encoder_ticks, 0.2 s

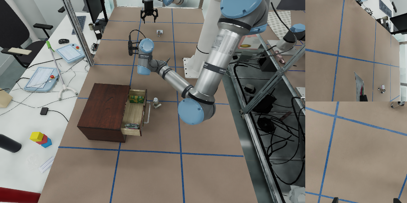R joints 52 -62 120 -109 131 128, 456 -244 286, -4 17 -99, -98 -21 1, 88. L joints -51 -111 -102 -154 -128 -99, 494 168 305, 19 -73 -65, 7 -65 76, 1. Camera 383 1111 1008, 2 -58 -82, -100 -4 0
2640,1338,3408,806,3542,3505,88,1469,787,886,301,587,924,1

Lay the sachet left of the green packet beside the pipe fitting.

2634,1507,3321,752,3568,3483,88,1577,713,969,128,764,809,0
